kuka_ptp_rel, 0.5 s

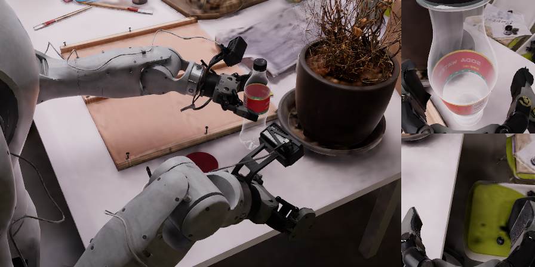R joints -89 -75 90 -127 -75 1 63, 456 -241 186, 81 12 -57, 15 -99 1, 120. L joints 61 -87 -78 -65 85 -32 -3, 604 60 141, 74 -65 -18, -66 -75 0, 111. Camera 79 -659 842, 33 66 -67, 89 -45 0

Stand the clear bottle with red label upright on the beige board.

L: PTP_REL {A1 -0.25, A2 0.22, A3 0.06, A4 0.33, A5 -0.11, A6 -0.60, A7 0.18}
L: GRIP(69.1)
